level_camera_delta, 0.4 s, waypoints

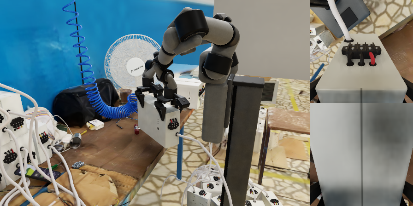R -26 427 1154, 6 99 -9, -86 0 -51, 77. L 67 429 1002, 0 100 0, -85 0 -52, 77. Camera 633, 0 34 94, 100 0 0

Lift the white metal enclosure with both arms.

R484523490500500500459 L485524491501500500459
